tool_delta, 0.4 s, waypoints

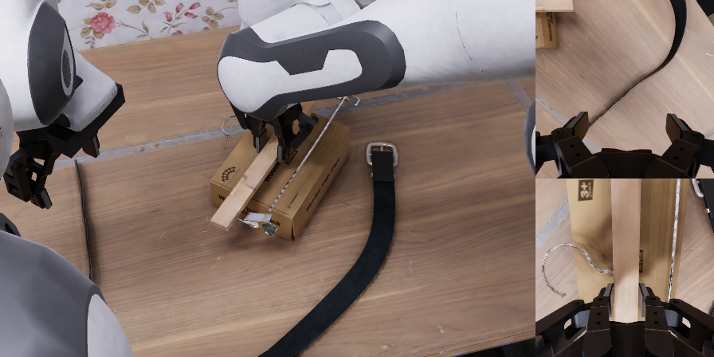R 6 761 634, -1 100 -4, 88 -1 -48, 27. L -246 652 496, -2 100 0, -49 -1 -87, 84. Camera 871, 0 80 60, 100 0 0

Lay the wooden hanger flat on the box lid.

R508493525500504501473 L502504499501499501501
